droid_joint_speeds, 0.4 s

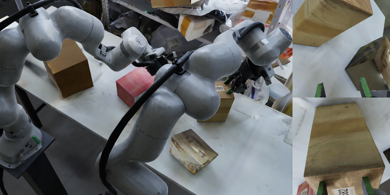R joints -5 35 -14 -77 24 90 34, 625 -400 208, -24 36 -90, -83 -56 0, 52. L joints -36 28 4 -107 -79 128 66, 505 -192 165, -13 -81 -57, -59 -40 70, 51. Camera -303 -552 1260, 51 32 -79, 54 -84 0

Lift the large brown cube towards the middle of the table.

[-0.01, 0.05, 0.00, 0.07, 0.01, -0.03, 0.04, 0.42, 0.01, 0.07, -0.02, 0.07, -0.03, -0.03, 0.03, 0.41]
